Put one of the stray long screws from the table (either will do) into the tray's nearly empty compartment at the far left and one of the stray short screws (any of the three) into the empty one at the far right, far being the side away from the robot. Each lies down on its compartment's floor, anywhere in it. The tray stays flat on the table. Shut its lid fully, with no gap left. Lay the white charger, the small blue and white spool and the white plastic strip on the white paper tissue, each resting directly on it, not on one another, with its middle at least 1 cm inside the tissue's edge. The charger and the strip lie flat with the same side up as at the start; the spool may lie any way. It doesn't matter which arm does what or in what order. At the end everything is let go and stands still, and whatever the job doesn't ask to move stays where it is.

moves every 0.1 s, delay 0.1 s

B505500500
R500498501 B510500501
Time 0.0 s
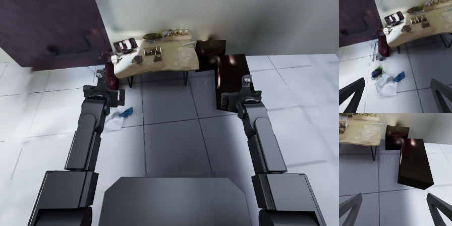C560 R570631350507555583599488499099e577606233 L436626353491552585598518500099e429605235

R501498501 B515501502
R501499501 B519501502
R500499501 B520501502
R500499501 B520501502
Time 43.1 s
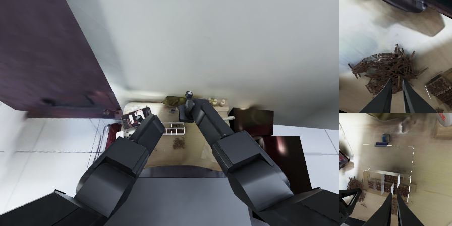C560 R516668334469594513595531506007e564602260 L482685316500600502572499569015e455603257

L505504490e499501497
L504504490
L505504491
L501504492
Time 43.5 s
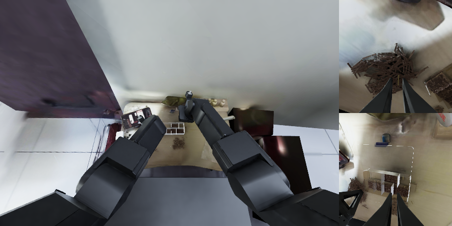C560 R516668334469594513595531506007e564602260 L483685315500600501573499569015e455603257

L501504492
L501504493
L500504493
L500504493
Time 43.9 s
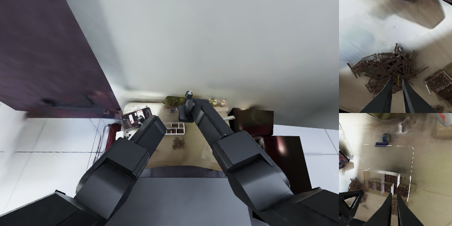C560 R516668334469594513595531506007e564602260 L483686315501600502573498568015e455604257

L500504494
L500504494
L500504494
L500503494
L500503494
L500503494
L500504494
L500504494
L499503494
L500503494499500500485
L500504495499500500485
L499504496
L499503495
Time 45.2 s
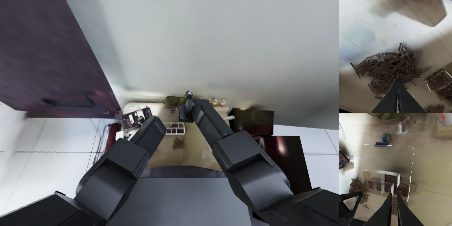C560 R516668334469594513595531506007e564602260 L484686314501600502573498569000e455604257

L499504495
L499503496
L499503495
L499503496
L499504496
L499504496
L499501494
L499498493
L498495494
L496492499
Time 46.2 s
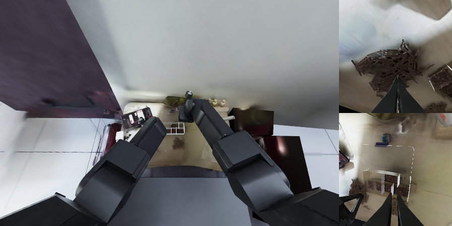C560 R516668334469594513595531506007e564602260 L484685311502600499573499569000e455604255

L495486504
L497479509
L500481514504501500500
L502487515504501500500
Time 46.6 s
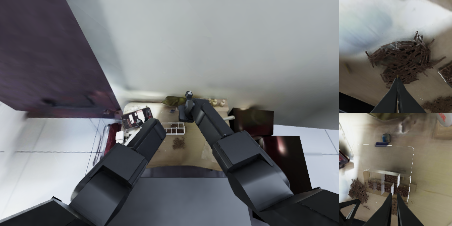C560 R516668334469594513595531506007e564602260 L483683309501600497572501569000e453605253

L501492512503500501500
L500493512503500501500
L501493511
L502493511
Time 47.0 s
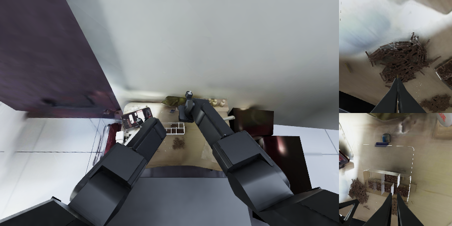C560 R516668334469594513595531506007e564602260 L483682309500600498572501569000e452605253

L502494509
L502494508
L501495507
L502497504
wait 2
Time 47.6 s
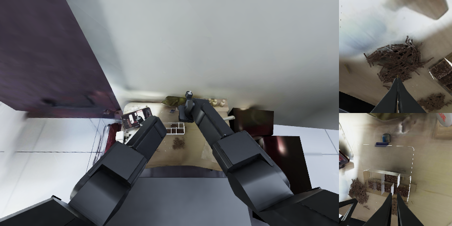C560 R516668334469594513595531506007e564602260 L483681311500600499572500569000e451604254

hold
L501494502502508497500
L502488504504515495500
L498489509506517496500
L498494509506516497500
L506499511505517496500
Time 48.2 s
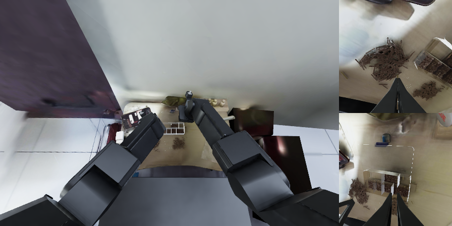C560 R516668334469594513595531506007e564602260 L485676315508599506586490550000e446603256

L511501514504517495500
L508502517503516496500
Re505498504 L503505516503515496500
Re506498504 L501509513502515497500
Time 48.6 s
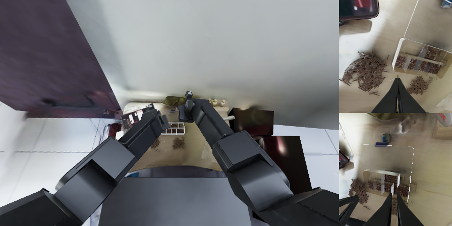C560 R516669334468594513595531506007e564602260 L493674322518598512594479527000e444602259

R503499502 L499511511501515498500
R501498504 L501509514502515497500
R499498502 L501508516503515497500
R499499501 L498512513501513498500
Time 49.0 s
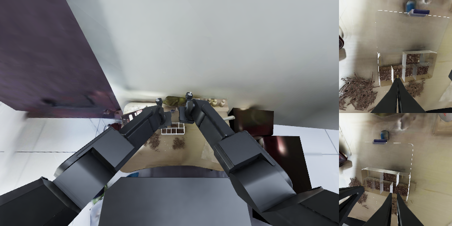C560 R517669333469594512595531506007e565602260 L498674329528595513596471500000e443598266

R499498502 L497515510500511498500
L495514503499504500500
R500499502 L494511496497499501500
R500499502 L502511493497499499500
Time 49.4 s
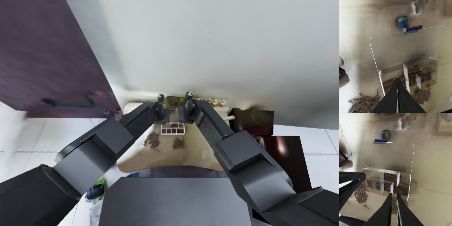C560 R516669333469594512595531506007e565602260 L497677335531594512594470486000e444594273

R500499502 L502515493
R500499502 L502518493497499500500
L502517496
Re504498503 L502511496
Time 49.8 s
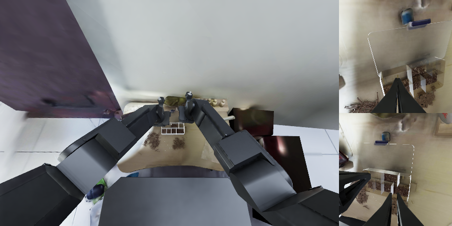C560 R516669333469594512595531506007e566602261 L498681334532594512594470485000e446594273

Re504498503 L500507495497499500500
R503500500 L500506494497499499514
L500506494497499499509
L500506494498498500506
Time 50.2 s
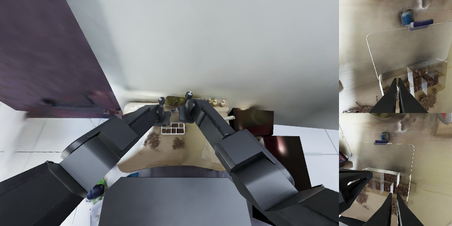C560 R517669333469594512595531506007e566601261 L498682334532594512594470485006e447593275

L502504496
L503503495
L503502496
L500501498
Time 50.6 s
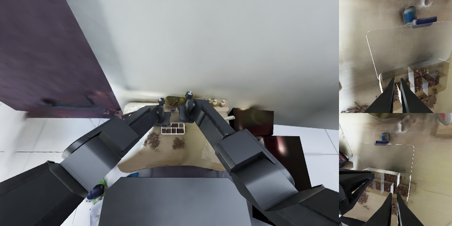C560 R517669333469594513595531506007e566601261 L498682334532594511594470487009e447593274

hold
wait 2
L500489499
L500478499
R501499506503501507513 L502468503502502498500
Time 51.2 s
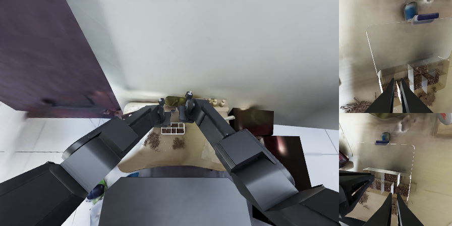C560 R517669333469594513595531506007e567601261 L499681332531595509595470489009e447594274

R502497512506501513513 L494467505503501499500
R511500514506502514520 L491476503506496495500
R514503513505503514514 L494486499508493490500
R514505512505503513520 L491495491506491488500
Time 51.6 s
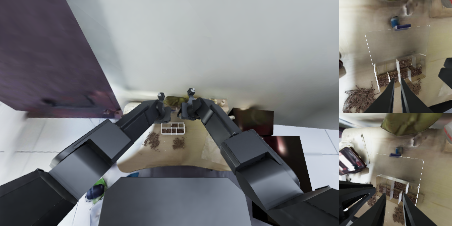C560 R515666338450584522587548511028e570601261 L499671333536592514593465490009e440596268

R511501515506503514514 L487497492506490488500
R510500516505503515520 L486495495507489488500e487513465
R512502516505502514514 L487495495508489488500e489512465
R513505514504503513520 L491497497505494493500
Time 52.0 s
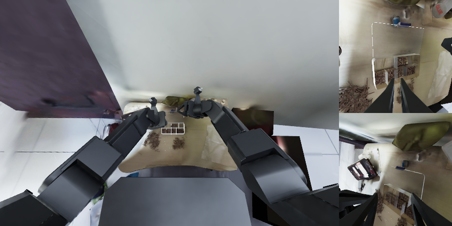C560 R516663345430564532571567519057e573598265 L497670330551580530584446501009e436601256

R512506513503503514514 L492498499
R510512510502502512516 L492496505
R510507508500503509510 L492484507
R503509499498501506505 L492487507
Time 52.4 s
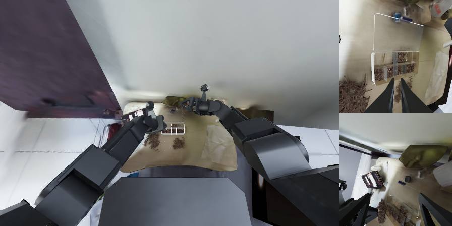C560 R521660353421546541558577525078e574591276 L497670327552580529584445502009e435603251

R496518491494500501500e495506505 L493492508503500500500
R490519490497499501500e496517495 L493504506
R489517491 L492509504
R490516493 L493502504e495513497
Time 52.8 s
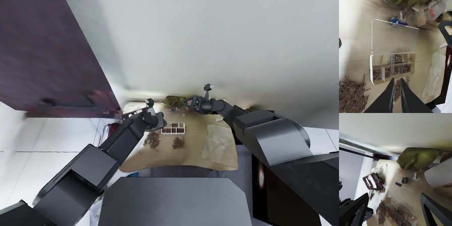C560 R523662353421547540558578522078e574588281 L497667328553579530583444501009e434603251

R490517495 L493503505
R491515495e495514499 L494498505503500501500
R493518495 L491506502
R493519494 L491504502502500502500
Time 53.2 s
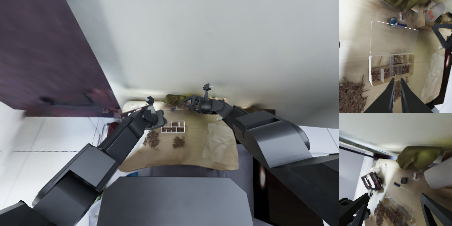C560 R524659353421546540558578523078e576586280 L500661330553579530583444502009e435600252

R492515496 L491507502
R491511497 L492506502502500502500
R491512497 L491505502
R490512497497499500500e493507505 L491503501
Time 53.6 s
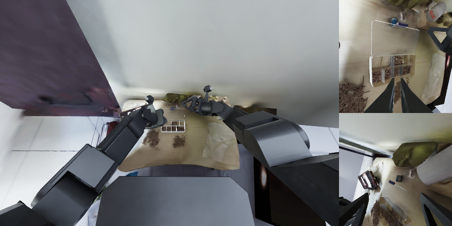C560 R518662355421546541558579522078e569587283 L493661332553579530583444501009e428602255

R489512498 L492501502
R488511498 L491502502
R488512497 L491502502503500502500
R488511497 L491503502
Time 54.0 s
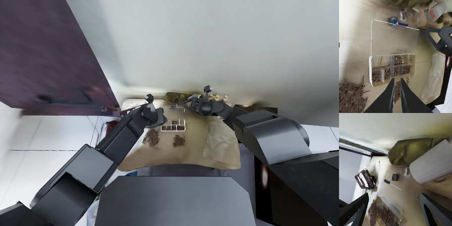C560 R520660353421548539558579521078e571584283 L496656331553579530583444502009e431600252

R488508497 L492503501
R491505497 L494502501
R497503499 L495499501
L495498502
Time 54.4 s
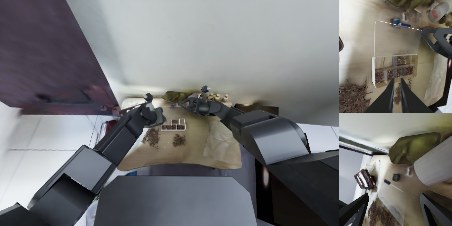C560 R517661352421547539557579521078e569585283 L494656330552579531583445501009e429600251

L495498502
L496499501
L497500501
hold
